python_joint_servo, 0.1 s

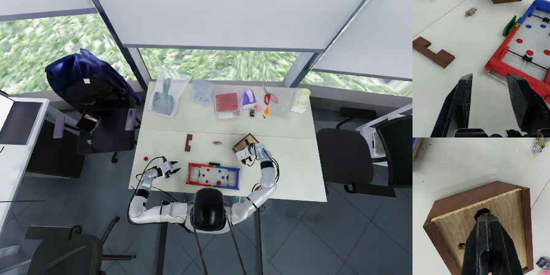R joints -94 -67 99 36 25 -31 61, 346 -197 90, 16 30 -94, 84 46 29, 0. L joints 18 85 4 -8 -57 -6 -50, 236 190 96, 42 -77 -47, -88 -48 1, 37. Camera 70 26 1122, 32 0 -95, 5 -100 1
right.servo_j([-1.633, -1.164, 1.729, 0.634, 0.437, -0.546, 1.071])
right.gripper.move(0.000)
left.servo_j([0.322, 1.485, 0.070, -0.139, -1.000, -0.112, -0.875])
left.gripper.move(0.037)

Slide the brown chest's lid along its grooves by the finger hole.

right.servo_j([-1.615, -1.149, 1.732, 0.656, 0.424, -0.555, 1.052])
left.gripper.move(0.038)
